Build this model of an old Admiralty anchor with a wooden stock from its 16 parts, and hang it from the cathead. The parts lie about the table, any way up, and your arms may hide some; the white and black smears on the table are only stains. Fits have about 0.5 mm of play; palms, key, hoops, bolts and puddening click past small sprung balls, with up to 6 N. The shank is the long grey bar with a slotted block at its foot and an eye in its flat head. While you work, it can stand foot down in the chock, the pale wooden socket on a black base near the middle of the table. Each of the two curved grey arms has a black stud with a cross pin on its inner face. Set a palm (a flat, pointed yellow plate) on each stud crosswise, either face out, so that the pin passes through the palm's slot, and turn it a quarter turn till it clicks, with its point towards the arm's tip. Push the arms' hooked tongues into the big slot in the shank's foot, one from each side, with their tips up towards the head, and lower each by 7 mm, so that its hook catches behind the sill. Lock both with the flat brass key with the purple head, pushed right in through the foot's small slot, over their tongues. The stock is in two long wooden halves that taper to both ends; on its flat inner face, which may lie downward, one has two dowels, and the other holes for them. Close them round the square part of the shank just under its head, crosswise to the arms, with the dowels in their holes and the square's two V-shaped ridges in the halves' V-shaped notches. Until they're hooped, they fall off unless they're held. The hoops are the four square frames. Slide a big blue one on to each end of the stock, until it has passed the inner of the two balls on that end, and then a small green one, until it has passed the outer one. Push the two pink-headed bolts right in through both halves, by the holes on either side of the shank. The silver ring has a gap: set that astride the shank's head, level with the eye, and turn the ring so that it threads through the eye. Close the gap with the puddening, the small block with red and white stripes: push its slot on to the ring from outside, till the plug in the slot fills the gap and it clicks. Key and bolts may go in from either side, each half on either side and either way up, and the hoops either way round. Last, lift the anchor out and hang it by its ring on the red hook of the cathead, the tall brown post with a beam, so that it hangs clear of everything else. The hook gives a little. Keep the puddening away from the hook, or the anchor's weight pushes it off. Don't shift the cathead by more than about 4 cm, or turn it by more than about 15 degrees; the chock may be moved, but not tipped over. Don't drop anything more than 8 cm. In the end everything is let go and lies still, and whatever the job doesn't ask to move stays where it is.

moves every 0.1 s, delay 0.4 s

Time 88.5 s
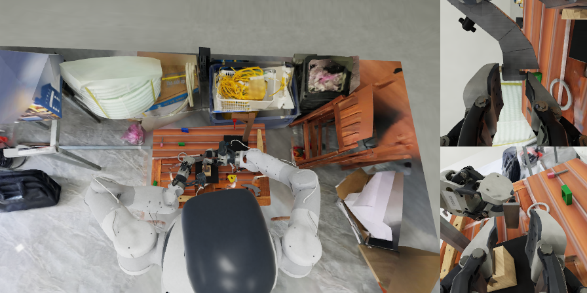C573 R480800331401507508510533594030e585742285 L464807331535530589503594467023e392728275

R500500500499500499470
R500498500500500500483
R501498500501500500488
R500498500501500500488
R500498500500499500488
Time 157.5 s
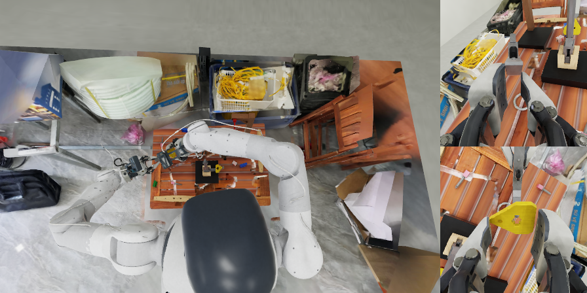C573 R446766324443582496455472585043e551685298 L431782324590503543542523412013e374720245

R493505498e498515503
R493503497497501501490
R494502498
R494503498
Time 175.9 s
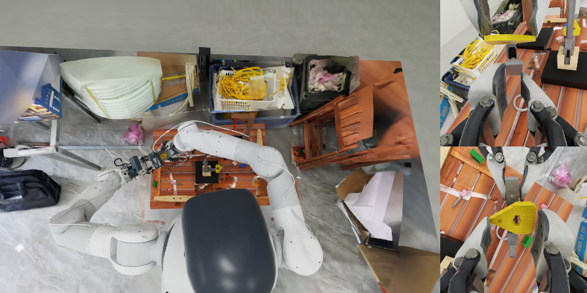C573 R436775323442580489452477584043e542706299 L431781324590502543542523412013e374720245

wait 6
R500501499
R501502498500501500490
R501502499
hold
hold
hold
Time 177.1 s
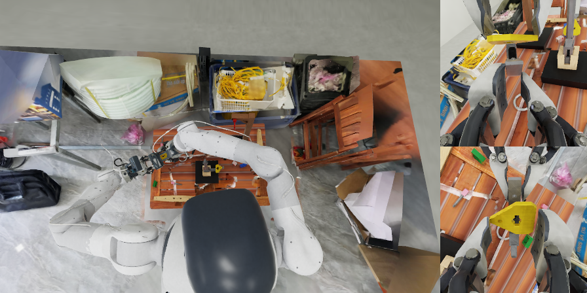C573 R436775323442581488451477584043e542706299 L431782324590502543542523412013e374720245

R499502500
R498504499
R497505499
R496505499
R497504499
R497504499
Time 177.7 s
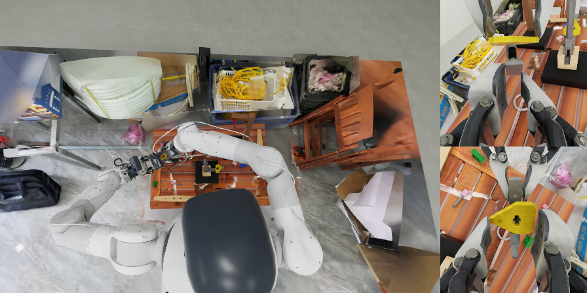C573 R436776323442581489452477584043e542706299 L431782324590502543542523412013e374720245

R496504499
R496505499
R498503499
hold
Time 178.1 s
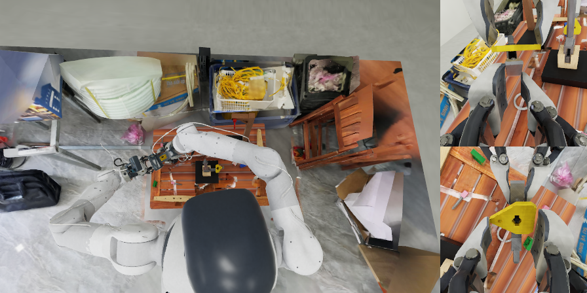C573 R435778322442581489451477584043e541707298 L431782324590503543542523412013e374720245

hold
hold
hold
hold
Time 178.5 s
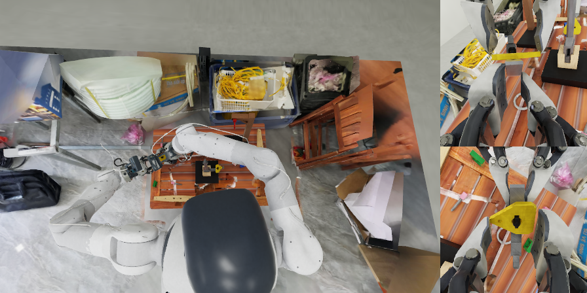C573 R434779322442581489451477584043e540708298 L431782324590503543542523412013e374720245

R499500499495506499490
R499500499491512498490
R499500500490514498490
R499500500490514498490
R499500500490514498490
R499500500490514498490
R499500500489514498490e501513499
R499499499489514498490e501515499
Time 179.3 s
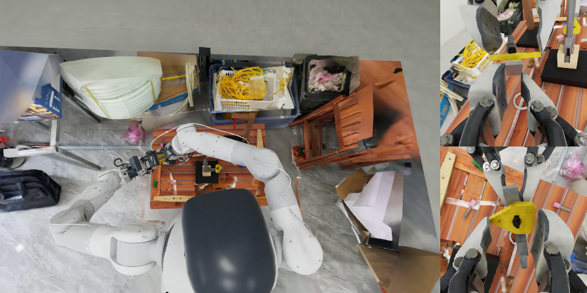C573 R433779322442581489464487592043e540709298 L431782324590503543542523412013e374720245

R499499499489515498490
R499499499489514498490
R499499500490514498490
R499500500490514498490
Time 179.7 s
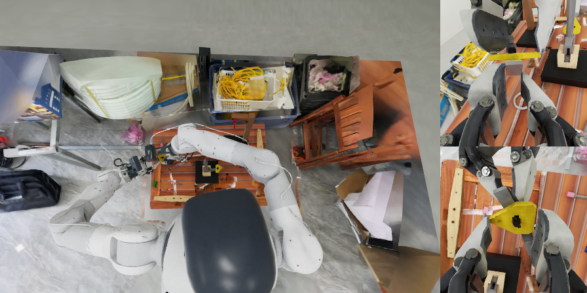C573 R433779322443581488486504599043e540712298 L431782324590503543542523412013e374720245

R499500499490514498490
R499500500489514498490
R499500500489513498490
R499500500490514498490e499511497
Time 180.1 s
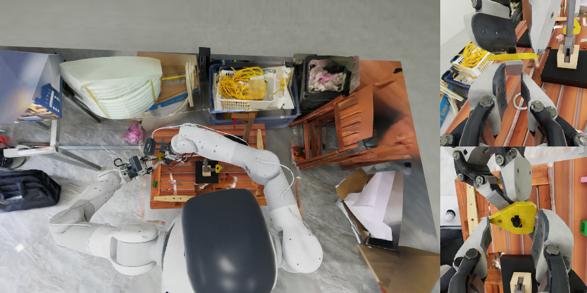C573 R433779322443581488505518598043e540715297 L431782324590503543542523412013e374720245

R499500500490514498490e499512497
R499500499489514498490
R499500500489514498490
R499500500489514498490
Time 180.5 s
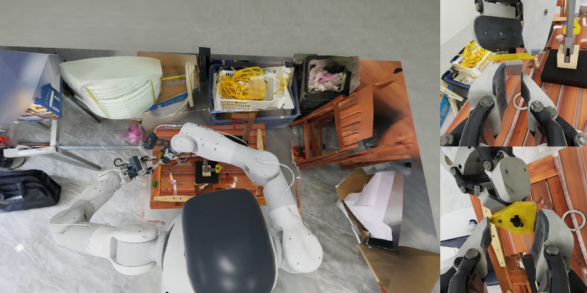C573 R433778321443581487528534590043e540717297 L431782324590503543542523412013e374720245

R499500500489514498490
R499500500490514498490
R499500500490514498490
R499500500490514498490
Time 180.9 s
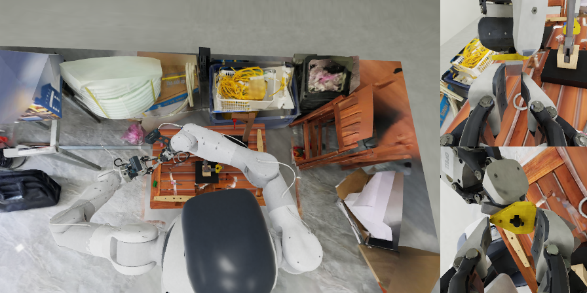C573 R433778321443581487547546576043e539720296 L431782324590503543542523412013e374720245

R499500500494508499490
hold
hold
hold
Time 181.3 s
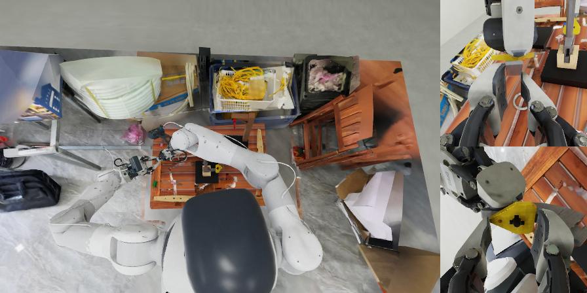C573 R433778322442581487562554557043e539722295 L431782324590503543542523412013e374720245

R499500499499500500514
R499500499500500500513
R500500499500500500510
R499500499
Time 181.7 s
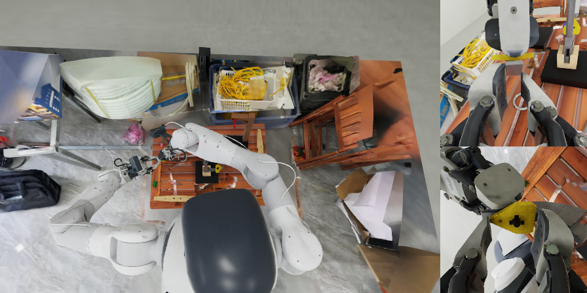C573 R432778322442581487565555552043e539723295 L431782324590503543542523412013e374720245

hold
hold
hold
R507489501
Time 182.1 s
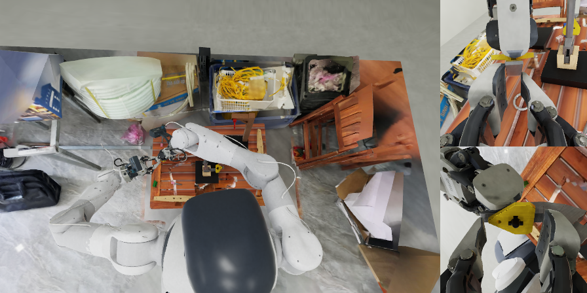C573 R433778322442581487565555552054e539723295 L431782324590503543542523412013e374720245

R514479503
R524475506502499500500 L499504498498503502490
R529477505 L499507496496506503490
R529480504503499500500 L498507497496506503490
R531486503503500500500 L505516496495507503490
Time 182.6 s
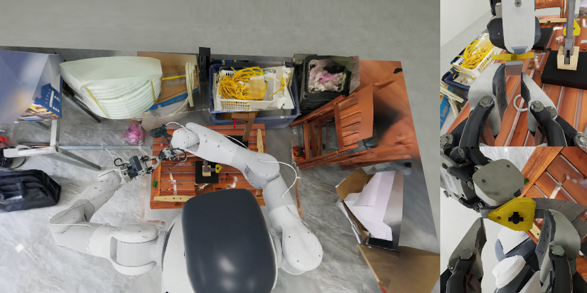C573 R433778321443581486565555552055e540723295 L431781324590502543542523412013e374720245

R534492501503499500500 L512525493494509504490
R535495501e534506500 L514527493493510504490
R528495500502499499500e526506498 L517527494494509504490
R521495499 L520528495495508504490
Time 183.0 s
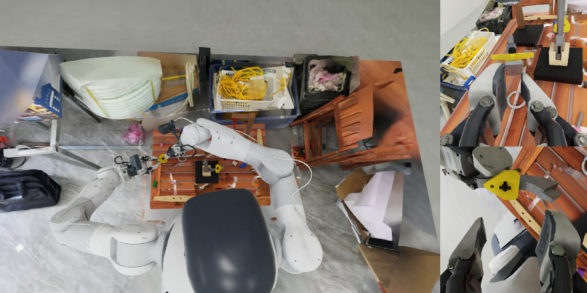C573 R446769323443582488566553553055e553720299 L432783322593507535533520408013e374721247

R519495499502500500500 L523529494494508504490
R513497501 L513519497496505503490
R504497501 L515516497496505502490
R500497501 L518519496496506503490
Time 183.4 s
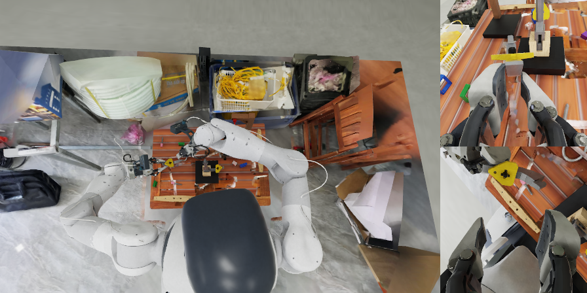C573 R459767323445583490566551555055e565721299 L439794319597514521519513403013e378727252

R500497501 L521518496496507503490
R500497502 L516515498496505503490
R500497502 L510511499497503502490
R500497502 L508509498498503502490
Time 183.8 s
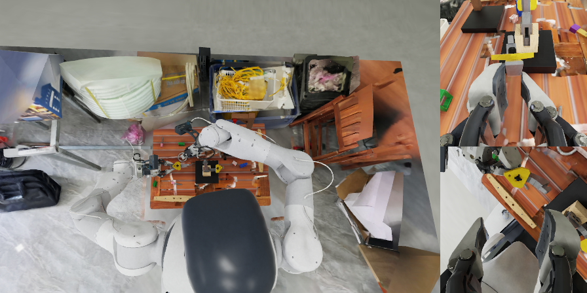C573 R463767323445583491566550555055e570721298 L447801318598518511510508401013e383732257

R500497502 L508507498498503502490
R500497502 L508505499498503502490
R500497502 L506505499498503502490
L504505499498502502490
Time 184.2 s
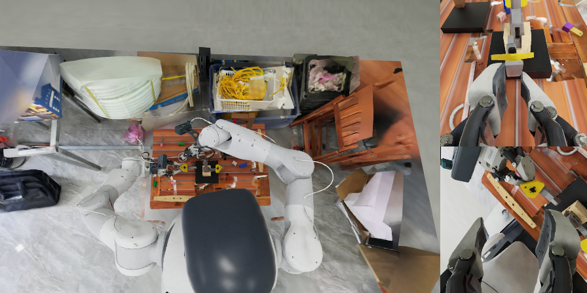C573 R463767323445583490566550556055e570721298 L454806317598521504503504400013e387735261

L505505498498502502490
L505506498499502502490
L505505499499502501490
L501504499
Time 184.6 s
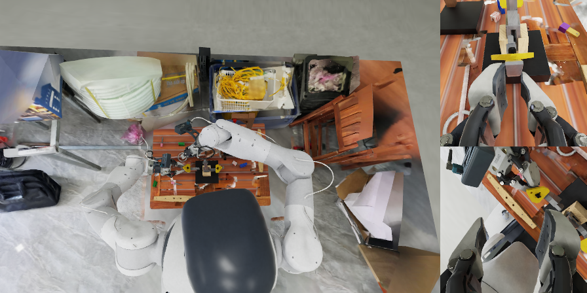C573 R463767323445583491566550556055e570721298 L457806317598522500499502400013e389736263

L499503499
L498503498
L498503498
L498503498e499497503
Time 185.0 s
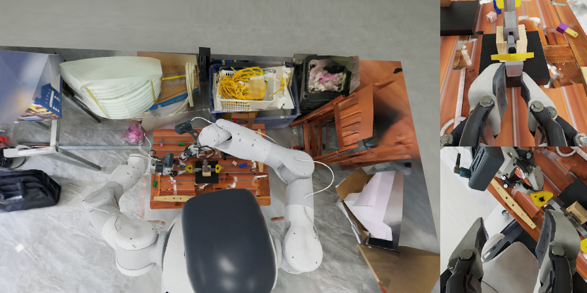C573 R463766323445583491566550556055e570721298 L460807317597523496496500400013e390736264

L498504498
L498504498
L498503499
L498503499
L498503499
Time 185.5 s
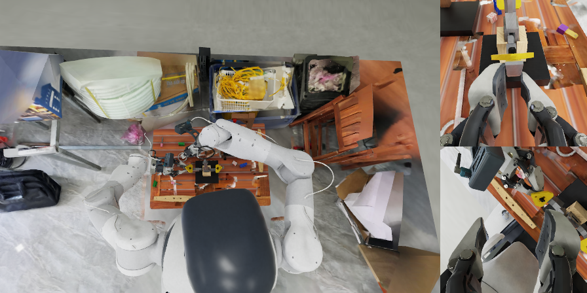C573 R463766323445583491566550556055e570721298 L460807317597523496496500400013e390736265

L498503499
L498502499
L498502499
L499502499
L498502499
L498502499
L499502499
L499502499
L498502499
L498502499
L499502499
L499502499
L499502499
L498502499
L498502499
L501502499
L504502500499500502490
L504502500
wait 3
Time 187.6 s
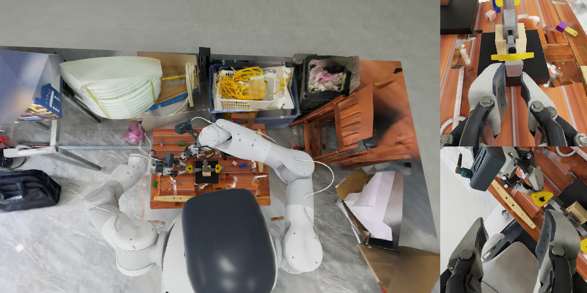C573 R463766323445583491566550556055e570721298 L460808316597523496496500400013e390736265

L499500499
hold
L501499499
L504500499
L505500499
L504500499
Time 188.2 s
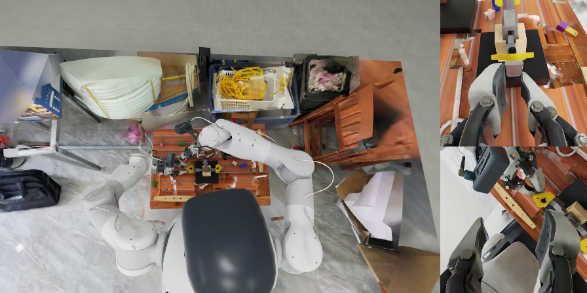C573 R463766323445583491566550556055e570721298 L461808316597525496496499400013e390736265

L505500499e501497505
L505501499e501497506
L505501499
L505500500
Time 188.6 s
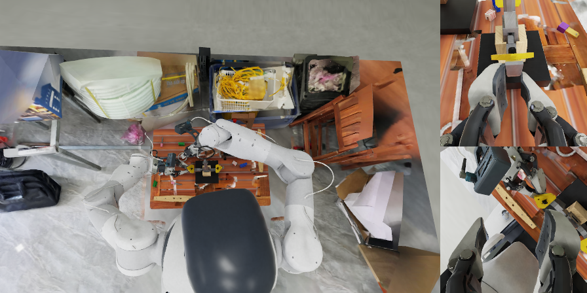C573 R463766323445583491566550556055e570721298 L462808316597525496496499400013e390736265

L505500499
L505500499
L505500500
L505500500
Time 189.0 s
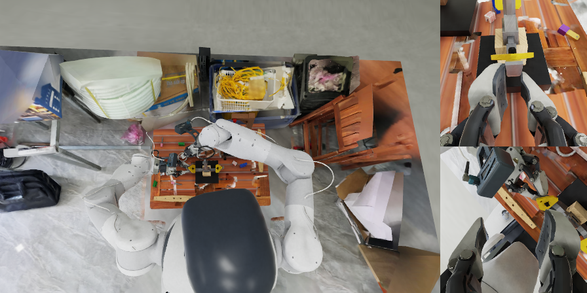C573 R463766323445583491566550556055e570721298 L463808316597525496496499400013e390735266

L503500499
hold
hold
hold
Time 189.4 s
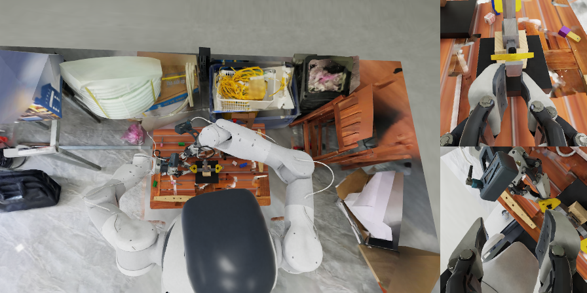C573 R463766323445583491566550556055e570721298 L465808316597525496496499400013e391735266

L501502499
L501504499
L501505499
L500505499
L500505499
L501506499
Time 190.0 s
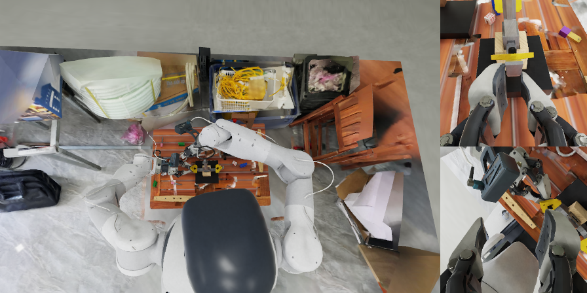C573 R463766323445583491566550556055e570721298 L466808317597525496496499400013e391735266

L501504499
L501503499
L501503499
L501503499
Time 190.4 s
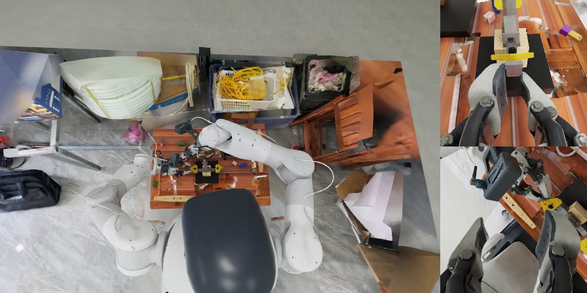C573 R463766323445583491566550556055e570721298 L466810317597525496496499400013e392736267

L501503499
L501503499
L501503499
L501503499
R508497503501504500500 L501503499500501500517
R516494506502509499500 L501503499500501500517
R526494509503510498500 L492500499500501501514
R531496510503509499500 L482497501
R534497512503509499500 L476496502
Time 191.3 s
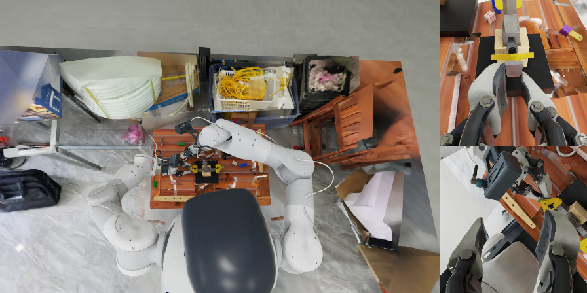C573 R463766324445583492567550555055e571721298 L466810317597524496496499400014e392736267

R522499507501506499500 L484499501
R522500506501505499500 L485493500503498501500
R529500509502506499500 L484484499506497500500
R535500513502507499500 L481480499508496500500
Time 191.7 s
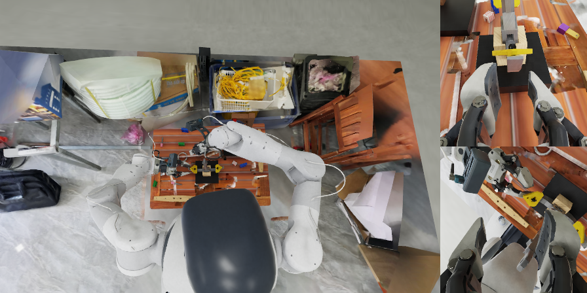C573 R474764328446584503575546547055e580720296 L462809316597524495495499400029e391736267

R521500508501504500500 L489487499505498500500
R522501508501505499500e514505491 L497486497504496501500
R529501509501506499500 L502480495506492501500
R534502511501507499500 L502475492508492501500
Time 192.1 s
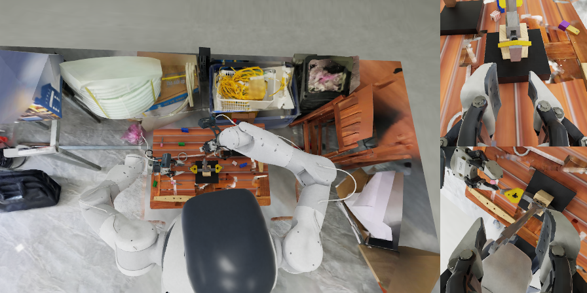C573 R486764331448585509580544541055e589720293 L456804317597524500499505400029e387732264

R522501507501504500500 L502484492505496501500
R522501507501504500500 L508486492502494501500
R528502509501506499500 L514485492501490502500
R535502513502508499500 L518482487501490502500
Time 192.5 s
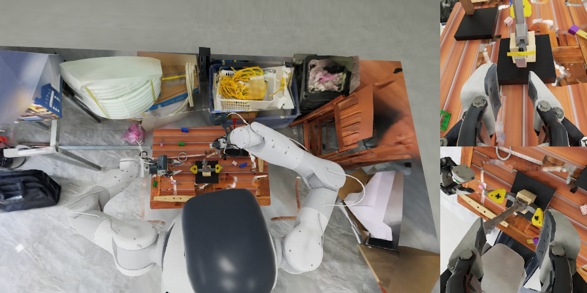C573 R497764335450585515583542536055e597721289 L454797317596525511508514401029e379725257

R522501507501505499500 L512488490501494501500
R519501506501504499500 L517491488498493503500
R522501507501505499500 L525491488495488506500
R521500508501505499500 L526489485496492503500
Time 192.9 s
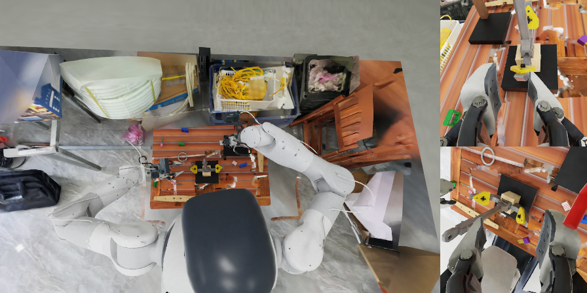C573 R508765339452585521586541530055e604721284 L458790315594526524519519404029e374718250

R509500503 L526492484494493504500
L528497486492490507500
L525494486494494504500
L526497486492494505500
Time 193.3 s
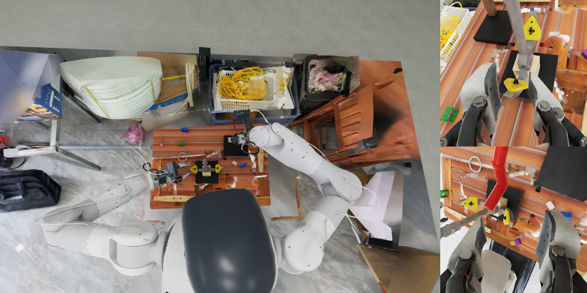C573 R516765342455586525588539525055e608720280 L464787312588532535531518407029e371713246

L529503487489491509500
L524497488493496503500
L522499490493497504500
L523507491489493510500
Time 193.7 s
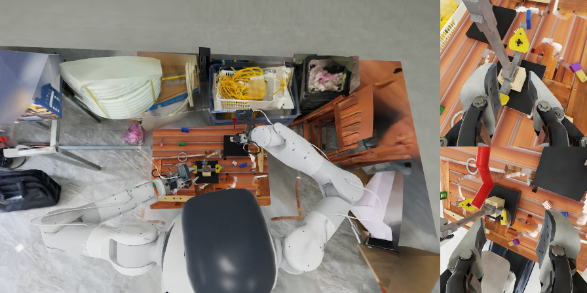C573 R518765342456586526589539524055e609720279 L475785307579543543542512410029e371712245

L533503487488494509500
L531505487488495509500
L528508489488495510500
L526509490487496510500
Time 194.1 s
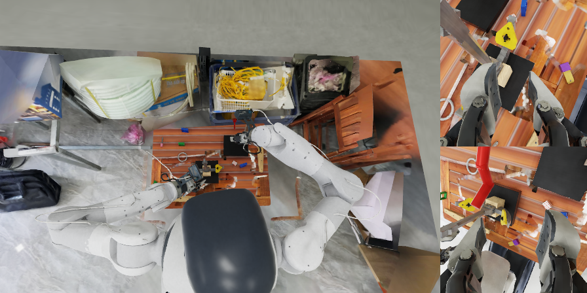C573 R518765342456586526589539524055e609720279 L484787302569558543550505414029e374718248

L524511492487496511500
L521513495488496512500e542530527
L519515495489497512500e543524526
L517516496489496512500
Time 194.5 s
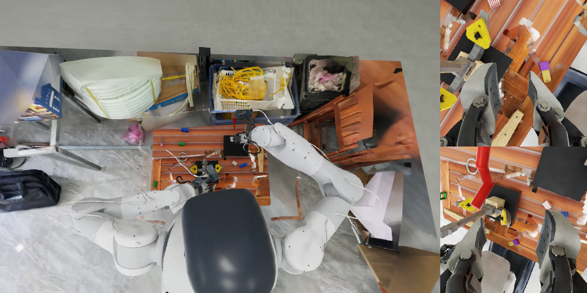C573 R518765342456586526589539524055e609720279 L495791297555576536557498418029e384732257

L514517497488496514500
L513518497488497514500
L511520498489497514500e539495532
L509522498489497514500e538490531
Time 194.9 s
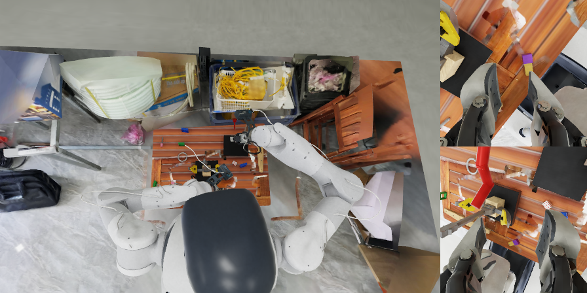C573 R518765342456586526589539524055e609720279 L502796293540588525562494422029e398743267

L504522501490497515500
L503522501490497515500
L502514501494498509500
L499512503496498508500
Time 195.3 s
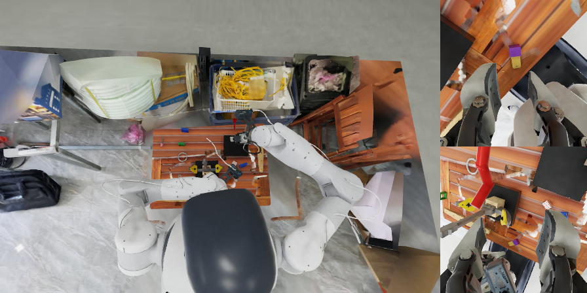C573 R518765342456586526589539524055e609720279 L508804290519598507568492427029e417745279

Re502495500 L498514500494498509500e519488514
Re502494500 L498513503496499508500
L498511505498499507500
L498507501498499505500e511490509
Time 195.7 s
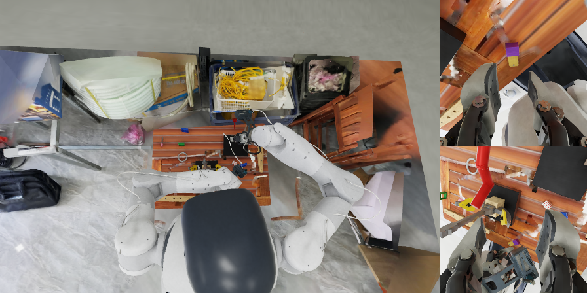C573 R518765342456586526589539524055e609720279 L510810289504600496571495430029e429743285

L499506501498499504500e510488510
L497507505499500504500
L497508504498499505500
L498508502497499505500
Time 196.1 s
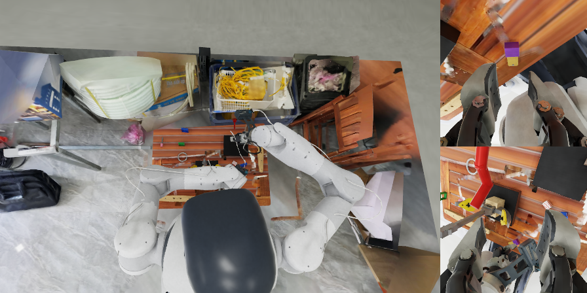C573 R519765342456586526589539523055e610719280 L509815288493599488573497432029e437740289

L499506502498499504500e512488508
L498503501e506488509
L496501507503501502500
L498501503
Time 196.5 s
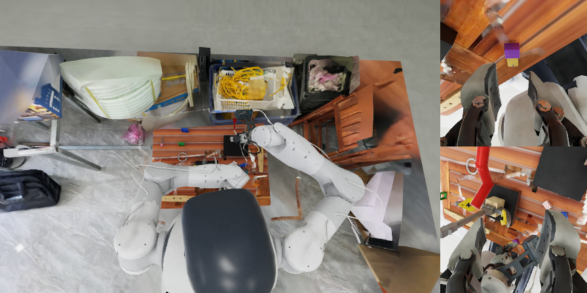C573 R519765342456586526589539524055e610719280 L509817288489598485574498432029e440737291

L499501502
L500501502
L499501502
L499501502
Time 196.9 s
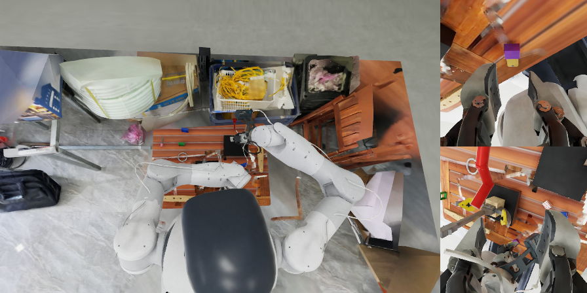C573 R518765342456586526589539524055e610719280 L509818288485597483574499433029e443735293

L499501502
L499501502
L499501503
L499501503
L499501502
L499500502
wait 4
L498511499500500500510
L496519498499500500510
L495521495499499501506
L498512496e504495503
L499509496e505492505
L497509502
L497510499
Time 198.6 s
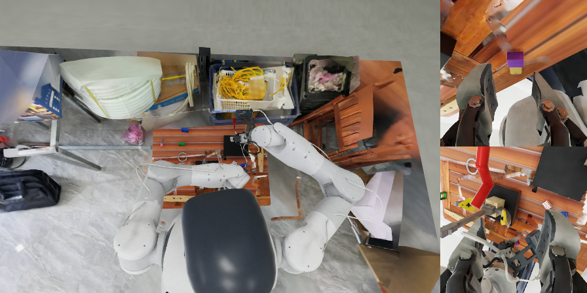C573 R518765342456586526589539524055e610718280 L508822289485598484574500432037e443736292

L499508497
L499508497e503497502
L500506498e504495503
L498505501
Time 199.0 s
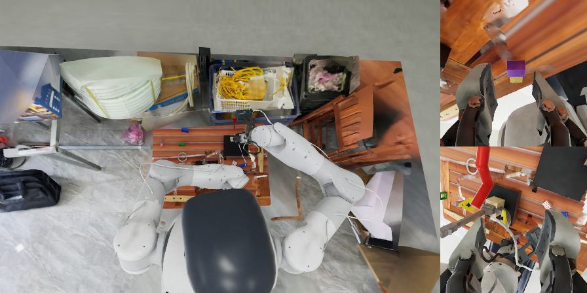C573 R518765342456586526589539524055e610718280 L507827288485598484574500433038e445735292

L499506499
L500505498
L500503497
L501501498
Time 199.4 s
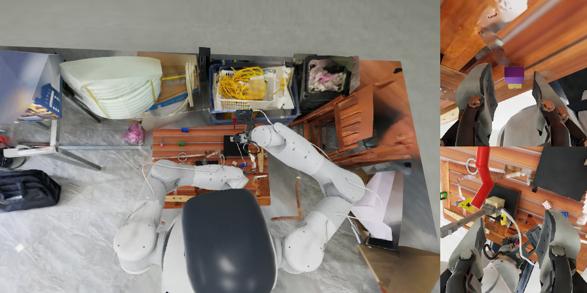C573 R518765342456586526589539524055e610718280 L507829287485597483574500433038e446735293

L500501499
hold
hold
hold
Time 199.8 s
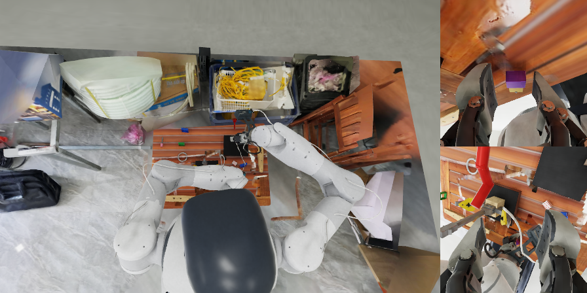C573 R518765342456586526589539524055e610718280 L507831287485598484574500433038e446735292

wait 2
L500501499499500500469
L500500499500500500469
L501500499500500500481
L501500499500500499487
L501500499500500499487
L500500499500500500487
hold
